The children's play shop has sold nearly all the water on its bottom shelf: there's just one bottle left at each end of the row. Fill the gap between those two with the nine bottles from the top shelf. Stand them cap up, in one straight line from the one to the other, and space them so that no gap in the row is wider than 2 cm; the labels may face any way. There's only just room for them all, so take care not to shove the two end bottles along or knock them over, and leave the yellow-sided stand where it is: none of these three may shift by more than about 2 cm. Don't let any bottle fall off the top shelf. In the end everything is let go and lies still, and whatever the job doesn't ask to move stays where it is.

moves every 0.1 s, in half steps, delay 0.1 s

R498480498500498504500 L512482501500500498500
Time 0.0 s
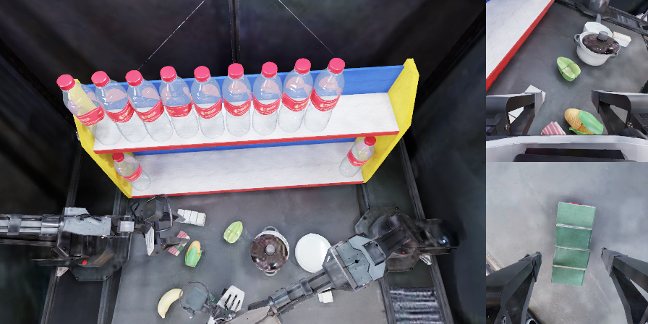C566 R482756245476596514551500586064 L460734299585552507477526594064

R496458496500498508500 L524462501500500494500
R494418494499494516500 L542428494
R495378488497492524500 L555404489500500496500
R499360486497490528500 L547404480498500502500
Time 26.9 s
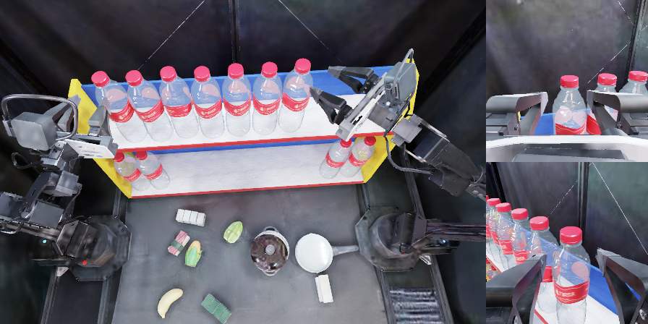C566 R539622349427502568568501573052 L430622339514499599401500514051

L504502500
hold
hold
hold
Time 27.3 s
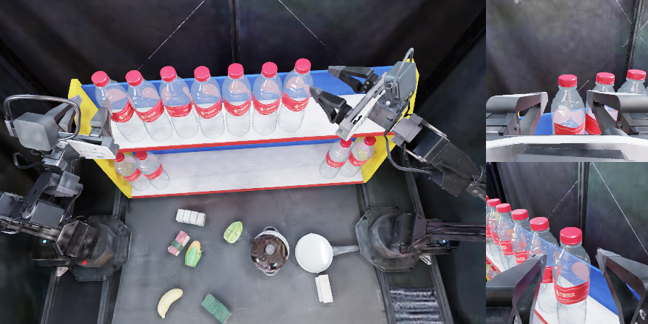C566 R539622349427502568568501573052 L431623338515499599401500515051

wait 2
R492500508 L502500510
R481502515 L503500520
R477502521502498500500 L503498528
R475500521 L503500530
R477498521 L505500530498500502500
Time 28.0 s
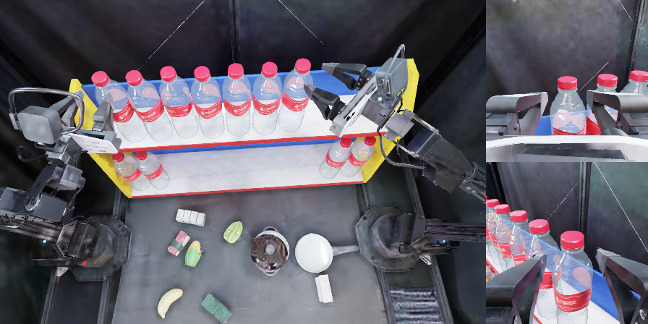C566 R536622351427501568568500573052 L432623342515499599401499515051

R479498519 L503498528
R481498515 L505498524
R483496515 L505498522
R485496513 L505500520
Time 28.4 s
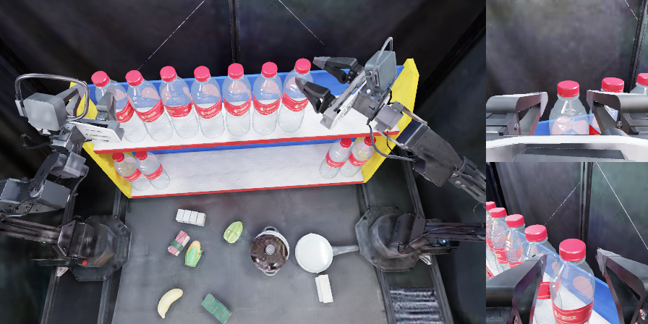C566 R532622355426501568568500574052 L432623347515500599401499515051

R487498511 L503500520
R490496510 L501498518
R490498510 L503498516
R492498508 L503498512
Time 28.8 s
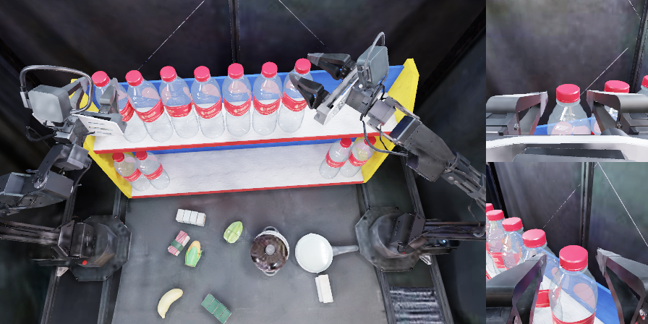C566 R530622357426501568568501574052 L433623351515501599401499515051

R496496508 L504500510
R498496502500500500460 L500498506500502498460
R502496502500500500460 L500498502500502498460
R500498498500500500462 L498498500500500498461
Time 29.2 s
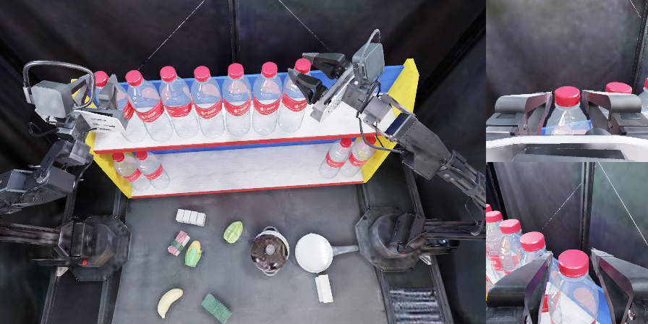C566 R529622358426501568568500574031 L433623352515501599401498515032

R502498498500500500479 L498498500502500500475
R502498498500500500481 L498498500502500498477
R502498498500500500482 L498500500500500500478
R502498498500500500482 L498500500500500500478
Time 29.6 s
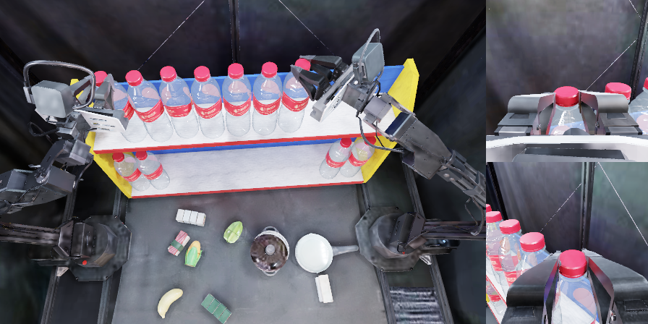C566 R529622359426502568568500574019 L433623352516501599401498516022

R502498498 L496498500500500498478
R504492496 L498496500
R506486496 L496490500
R506476494502500504490 L494478500502500498490
R512458491504500506490 L492470498
R517442487506498508490 L488456497506500494490
R521428483508498510490 L482448497506500492490
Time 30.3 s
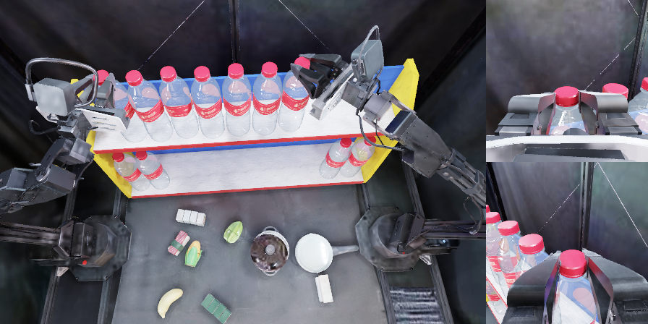C566 R529620359427502568568500573019 L434622352516502599401497516022

R517442485508498510490 L484456497506500492490
R513462489506498508490 L486470499506500494490
R510476492504498506490 L490480500504500496490
R508476490504498506490 L490482500
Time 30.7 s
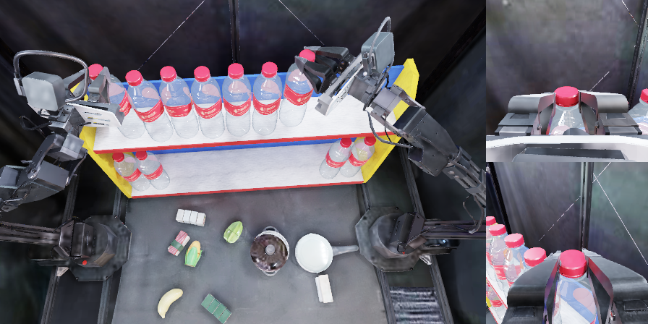C566 R530615358426500567567501574019 L433618352516500599401499516022

R510476492504500506490 L488482499
R510476492504500506490 L490482500504498496490
R510474490504500506490 L490484500504498496490
R510476490504498506490 L490484498504498496490
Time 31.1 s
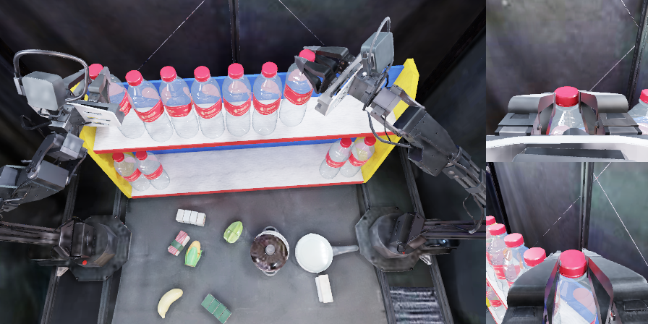C566 R530615358426500568568500574019 L434618352516501599401499516022

R510476492504498506490 L488482497504498496490
R510476490504498506490 L488482497504498496490
R510476492504500506490 L488480497506500496490
R512474491504500506490 L488480497506500496490
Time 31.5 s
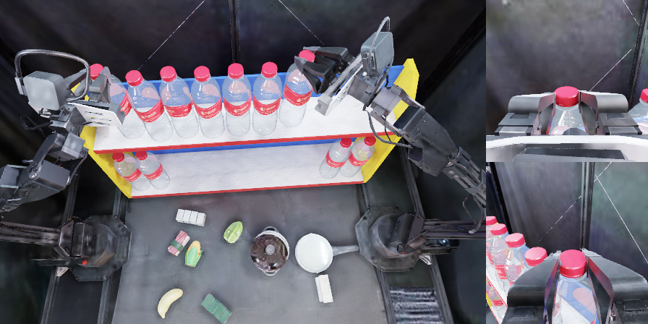C566 R529615358426500567567501574019 L434618352516501599401499516022

R512474491504500506490 L488482497506500496490
R510474490504498506490 L488482497506500496490
R510476490504498506490 L488484497504500496490
R510476490504500506490 L486482497506500496490
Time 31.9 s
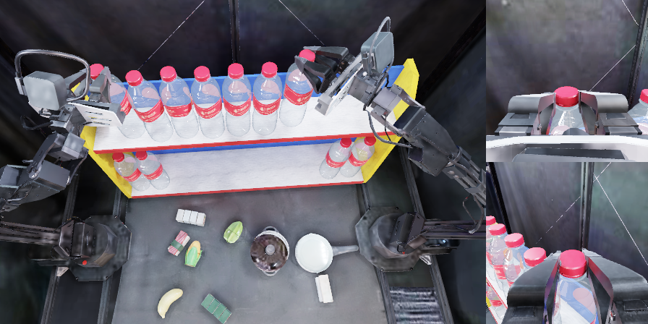C566 R529615358426500567567500574019 L434618352516501599401499516022

R510476490504500506490 L486482497506500496490
R510476492504500506490 L488482497504500496490
R510476490502498506490 L488484497504500496490
R510476490502498506490 L488484497504500496490
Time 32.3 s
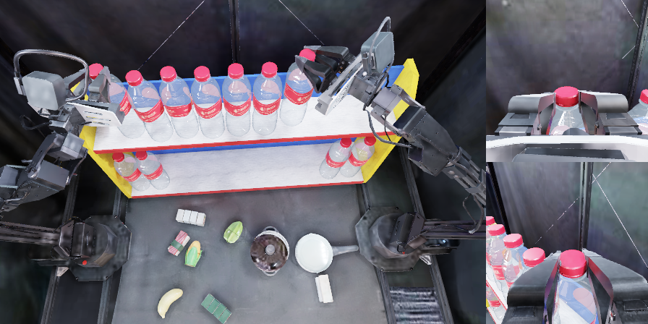C566 R530615358426500568568500574019 L434618352516501599401499516022

R511476488504498506490 L488482499504498496490
R510476490504500506490 L490484498504500496490
R510476490504500506490 L488484497504498496490
R508478490504498506490 L488484497504500496490
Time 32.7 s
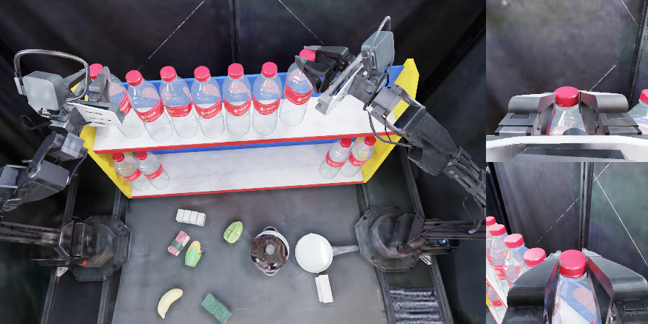C566 R530615358426500568568500574019 L434618352516501599401499516022

R510478490504498506490 L488484497504500496490
R508478490504498506490 L488482497506500496490
R508480490504498504490 L488484497504500496490
R510480490504498504490 L488482497506500496490
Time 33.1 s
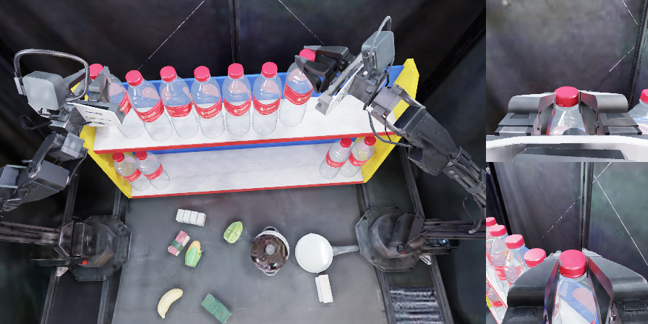C566 R530615358426500567567501574019 L434618352516501599401499516022

R515478471 L489484485504500496490
R522480455 L487482473504500496490
R527480433502498504490 L488482459
R530480421 L490482451504502496490
